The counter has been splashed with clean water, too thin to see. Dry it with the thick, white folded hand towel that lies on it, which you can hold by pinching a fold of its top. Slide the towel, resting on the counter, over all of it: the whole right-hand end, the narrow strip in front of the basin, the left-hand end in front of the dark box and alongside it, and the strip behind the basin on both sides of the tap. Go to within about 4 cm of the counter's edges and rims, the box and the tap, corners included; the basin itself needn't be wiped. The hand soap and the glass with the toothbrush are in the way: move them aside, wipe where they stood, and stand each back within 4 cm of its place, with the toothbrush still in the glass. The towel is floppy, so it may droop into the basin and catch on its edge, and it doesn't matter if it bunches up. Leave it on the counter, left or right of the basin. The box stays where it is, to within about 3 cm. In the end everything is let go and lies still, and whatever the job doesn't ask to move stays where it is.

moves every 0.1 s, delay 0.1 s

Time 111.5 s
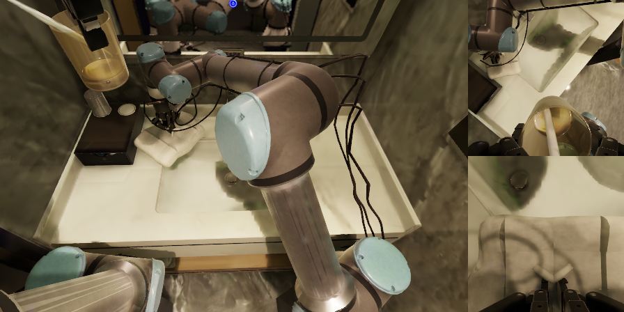C553 R446673409501600500437500423015 L453543330501600500566500425072

R503500508500534500490
R501500511500534500490
R497500514500534500490
R494501516500534500490
R491501518500533500490
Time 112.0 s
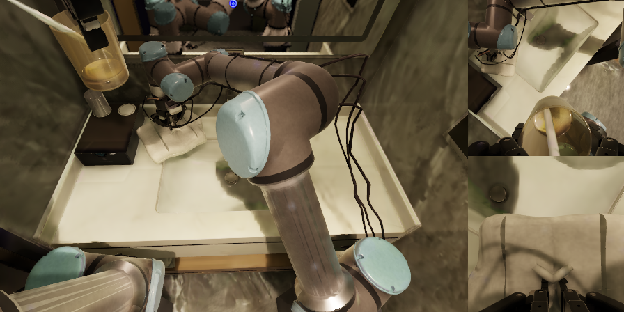C553 R447673411501600500414500449015 L453543330501600500566500425072

R488501519500533500490
R490501516500526500490
R489501517500525500490
R489502517500525500490
R490502515500522500490
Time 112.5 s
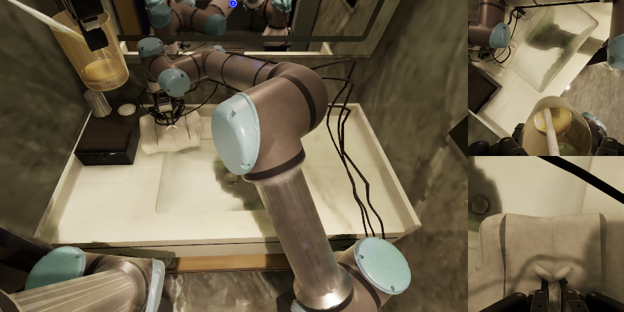C553 R444673417500600500402500478015 L453543330501600500566500425072

R498501511500516500490
R507501508500510500490
R515501505500505500490
R520500503
R523500501
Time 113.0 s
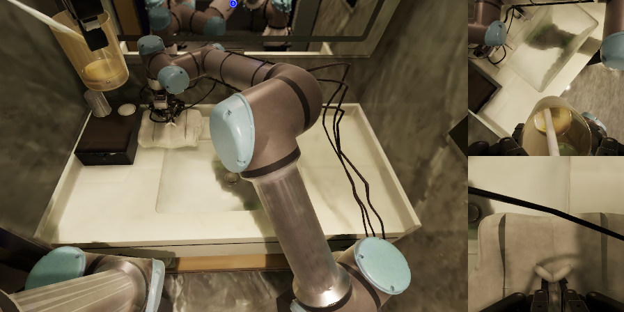C553 R444674420500600500400500494015 L453543330501600500566500425072

R524499501
R524499501
R521499500
R520499500
R519499500
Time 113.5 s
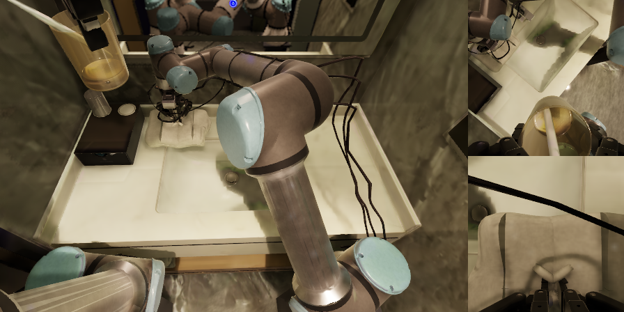C553 R451674421501600500400500494014 L453543330501600500566500425072

R517499500
R516500500
R515500500
R514500500
R512500500
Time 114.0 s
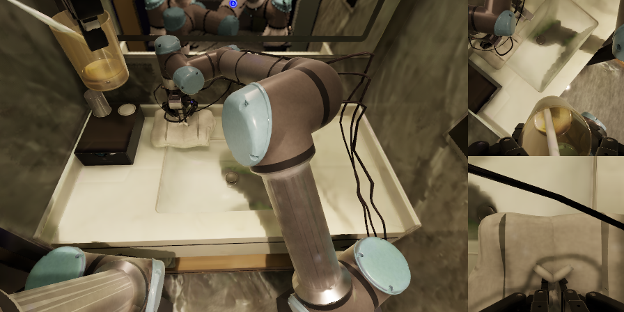C553 R456674421500600500400500494014 L453543330501600500566500425072

R511500500
R510500500
R509500500
R508500500
R507500500
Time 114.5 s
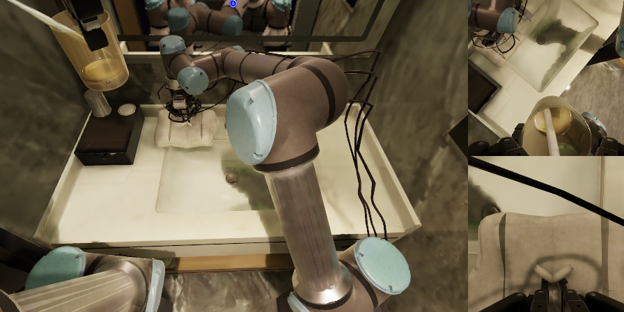C553 R459674421500600500400500494014 L453543330501600500566500425072

R507500500
R506499500
R506499500
R505499500
R505500500
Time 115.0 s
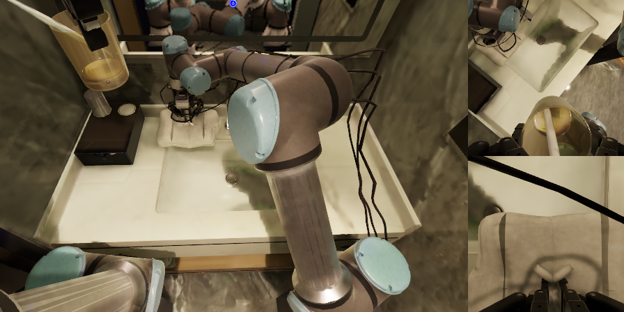C553 R461674421500600500400500494014 L453543330501600500566500425072

R505500500
R504500500
R504500499
R504500499
R505500499
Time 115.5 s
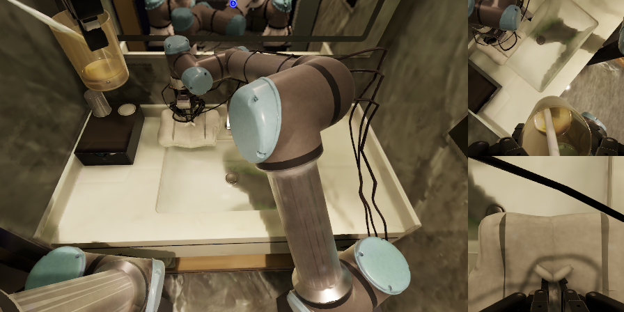C553 R463674421500600500400500494014 L453543330501600500566500425072

R505500500
R505500500
R504499500
R503499500
R501499499
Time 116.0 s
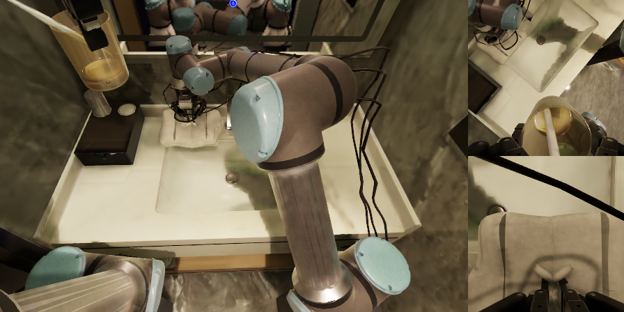C553 R464674421500600500400500494014 L453543330501600500566500425072

R501499499
hold
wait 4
R497485496
R495469493
R493454488
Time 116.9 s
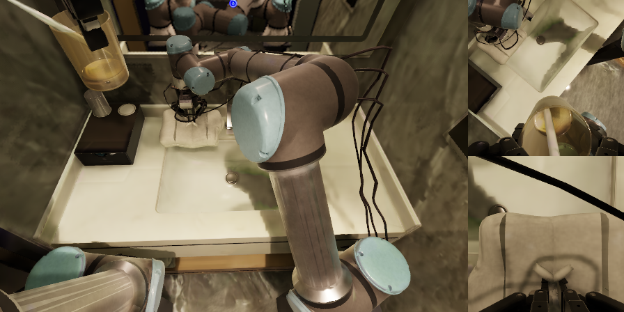C553 R464673420500600500400500494014 L453543330501600500566500425072

R491443486
R494436481
R496432477
R502428471
R507425465
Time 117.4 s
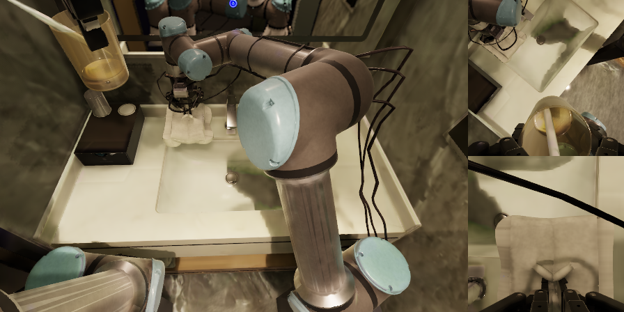C553 R463657416501600500400501494014 L453543330501600500566500425072

R512423461
R515422458
R517423456
R518424454
R518424454
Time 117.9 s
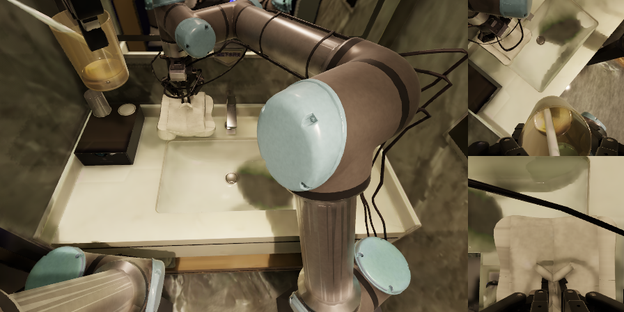C553 R466634405500600500400500494014 L453543330501600500566500425072

R518424454
R517423454
R513440466
R513440466
R513439465
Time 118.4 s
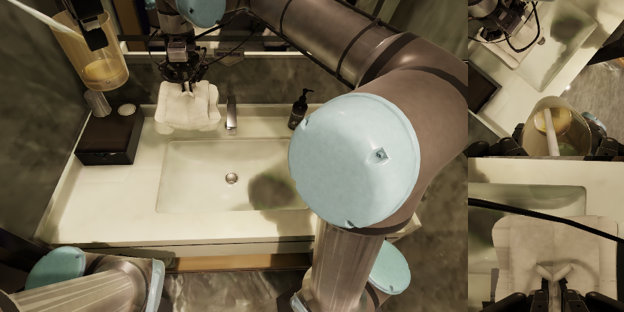C553 R471612391501600500400501494014 L453543330501600500566500425072

R515433462
R512446469
R508462478
R504478487
R502489493
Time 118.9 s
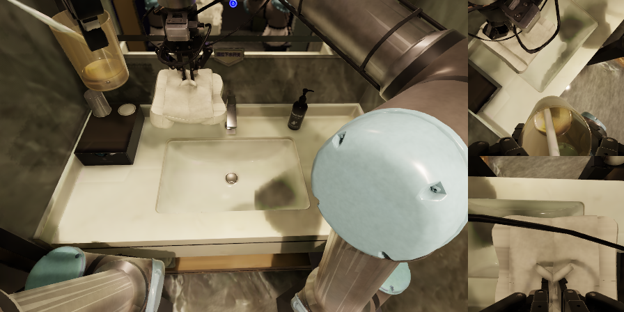C553 R475596382501600500400501494014 L453543330501600500566500425072

R500494496
R500496498
R499498499
hold
hold
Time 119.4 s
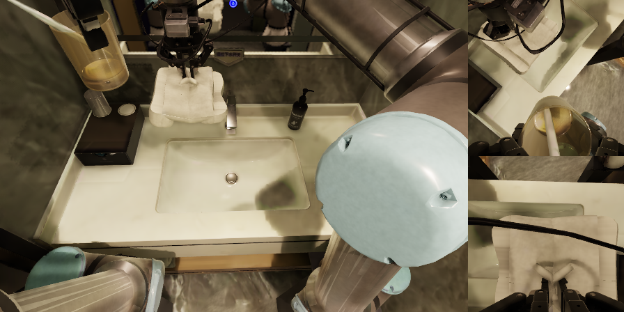C553 R475594381500600500400500494014 L453543330501600500566500425072

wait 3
R505502503
R517504509
R538507518
R563511527
R590515533
R615521535
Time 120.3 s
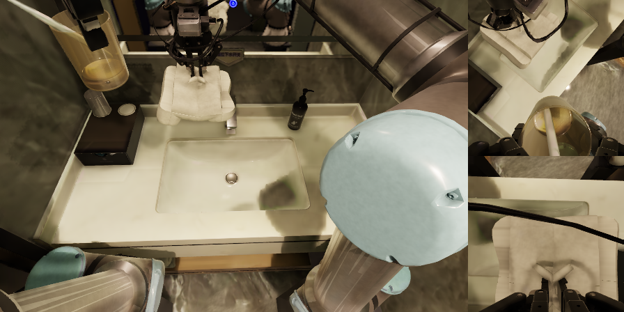C553 R483595384500600500400500494014 L453543330501600500566500425072

R596518527
R611523522
R626529515
R603524509
R620532501
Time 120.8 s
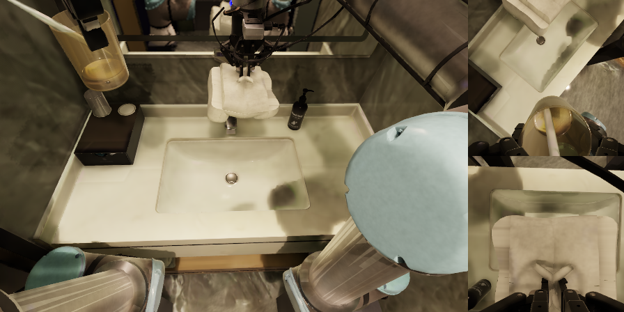C553 R515601393500600500400500494014 L453543330501600500566500425072

R632539489
R607533488
R619541476
R623549462
R597541466
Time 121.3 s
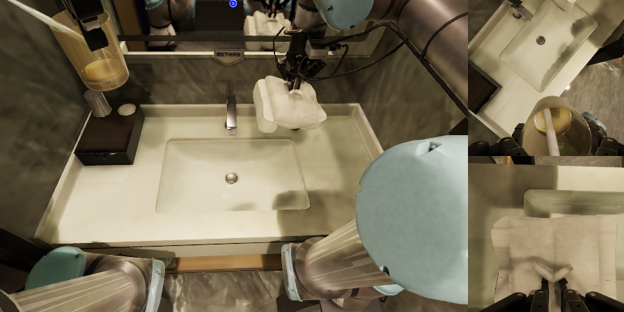C553 R550611390500600500400500494014 L453543330501600500566500425072

R602549454
R599556443
R577546452
R576553443
R570558437
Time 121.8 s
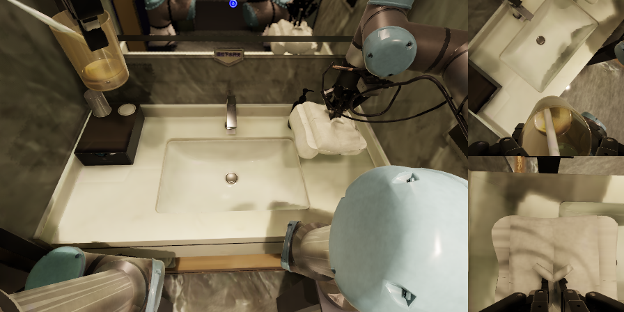C553 R581626377500600500400500494014 L453543330501600500566500425072

R567564430
R560566427
R549564430
R538558438
R527549450
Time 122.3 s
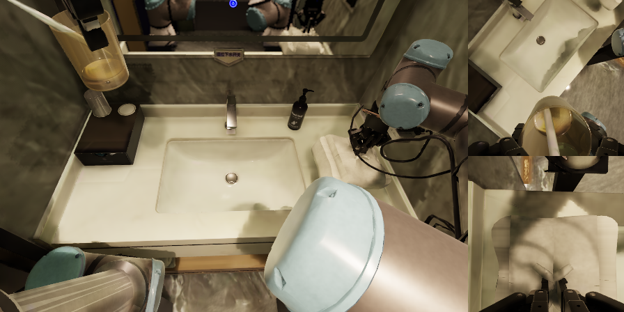C553 R600643357501600500400501494014 L453543330501600500566500425072

R517537463
R510524476
R505515486
R502508493
R501504496
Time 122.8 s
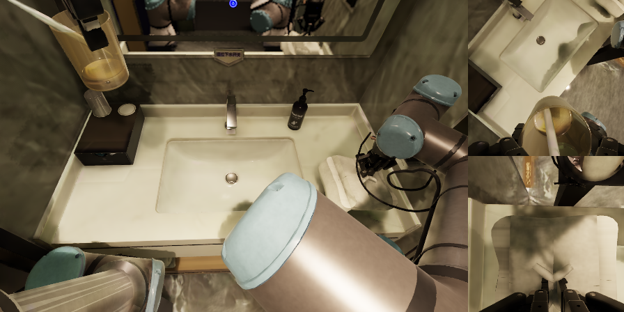C553 R605653346501600500400501494014 L453543330501600500566500425072

R500502498
R500502499
hold
hold
R500506500
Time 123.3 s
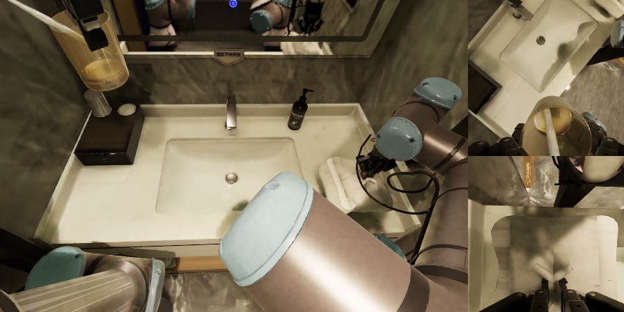C553 R605654345501600500400501494014 L453543330501600500566500425072

R500510500
R500514500
R500516500
R500517500
R500516500
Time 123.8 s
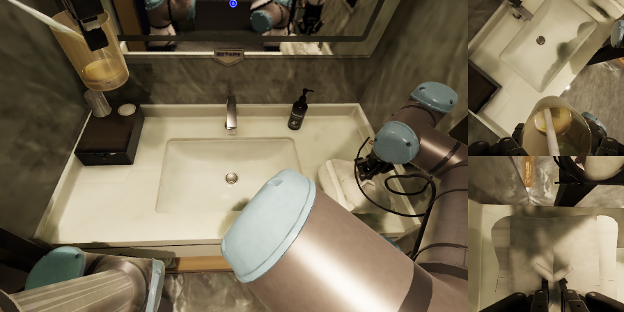C553 R605657345500600500400500494014 L453543330501600500566500425072

R500513500
R500512500
R500511501
R500510501
R500510501
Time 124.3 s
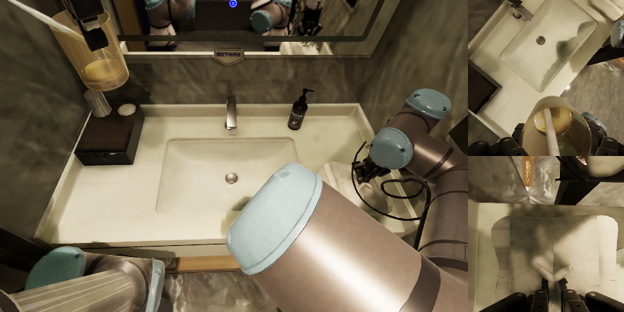C553 R605661345500600500400500494014 L453543330501600500566500425072

R500509500
R499508500
R499507500
R499507500
R500506500
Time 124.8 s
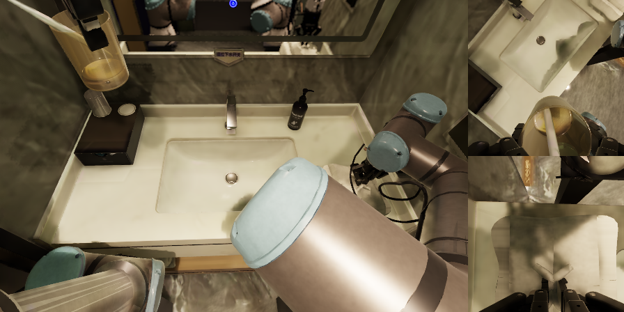C553 R605664345501600500400501494014 L453543330501600500566500425072

R500506500
R500505501
R500505501
R500504501
R499504500
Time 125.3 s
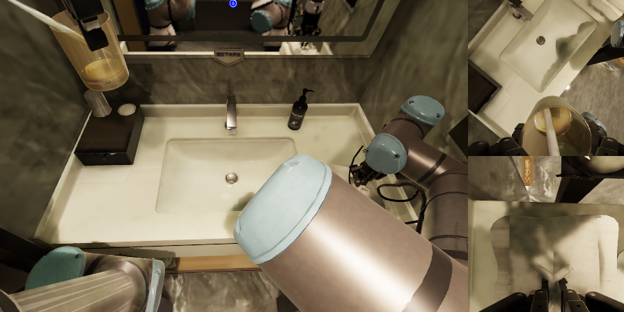C553 R605666345501600500400501494014 L453543330501600500566500425072

R499504500
R499504500
R500504500
R500504500
R500504500
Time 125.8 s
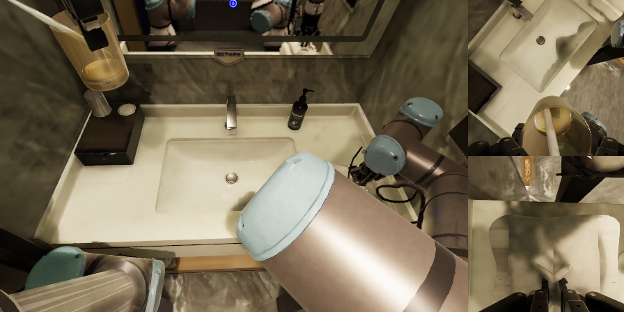C553 R605667345501600500400501494014 L453543330501600500566500425072

R500504500
R500503500
hold
hold
hold
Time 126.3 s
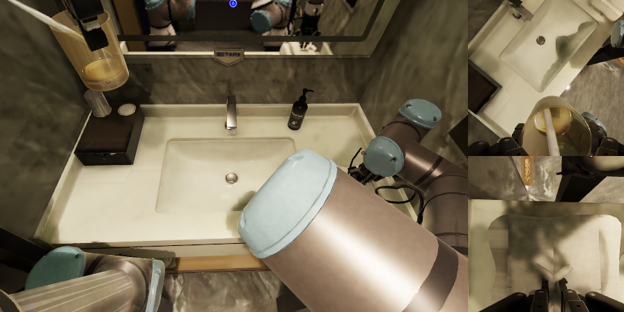C553 R605668345501600500400501494014 L453543330501600500566500425072

hold
R500500501500500500538
R500500500500500500538
R500500500500500500538
R500499500500500500538
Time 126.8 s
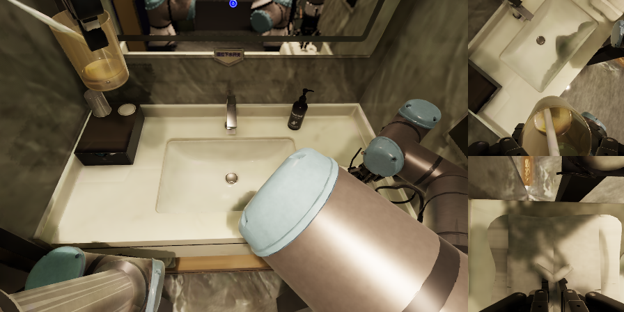C553 R605668345500600500400500494019 L453543330501600500566500425072

R500499500500500500528
R500499500500500500514
hold
hold
hold
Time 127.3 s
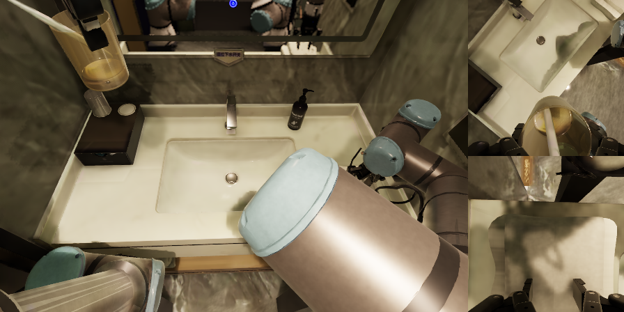C553 R605668345500600500400500494052 L453543330501600500566500425072

hold
hold
hold
hold
R500478500500500500518
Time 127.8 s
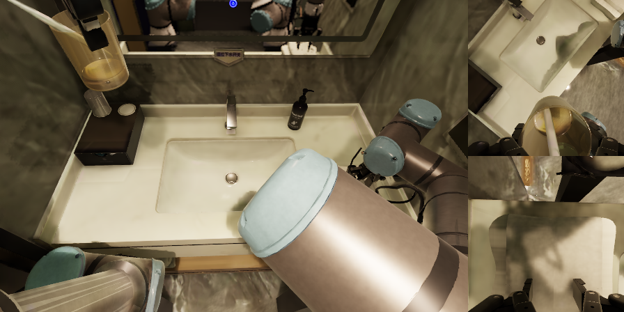C553 R605668345500600500400500494052 L453543330501600500566500425072

R500456500500500500518
R499435500500500500536
R499420500500500500535
R499435500500500500523
R499454499500500500517
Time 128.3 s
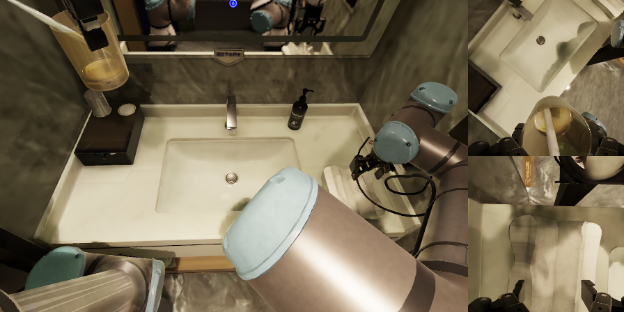C553 R605655346500600500400500494076 L453543330501600500566500425072

R499473499500500500505
R499487499
R499494499
R500498500
hold
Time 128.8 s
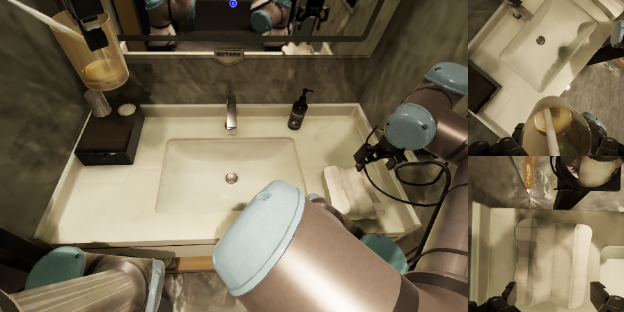C553 R605646345501600500400501494087 L453543330501600500566500425072

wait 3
L500502502
L498509510
L494519521
L490533535
L484548547
